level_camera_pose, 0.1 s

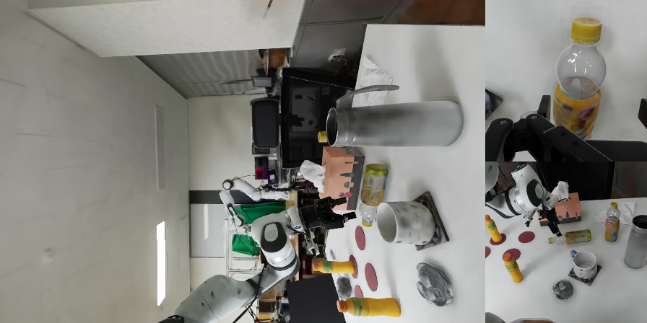R 825 303 -52, -21 95 -23, 81 4 -58, 84. Camera 386, 97 -7 -25, 7 100 0
R706576237479595477581504442084

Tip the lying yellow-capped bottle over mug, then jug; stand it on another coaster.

R702574236477593472580502440084
